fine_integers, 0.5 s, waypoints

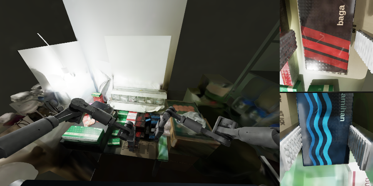R 475 -127 21, 9 13 -99, 98 -16 7, 49. L 403 61 47, 13 -1 -99, -99 7 -13, 68. Base. Camera 55 -2 804, 81 2 -58, 2 -100 0
47481,-12698,2107,-23494,-20090,-2437,4905,40295,6112,4715,-20737,22294,-1463,6801,0,0,0

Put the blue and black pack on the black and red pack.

47059,-12842,3523,-23423,-20167,-2365,4717,39687,6177,6315,-20708,22345,-1367,6924,-1,0,5
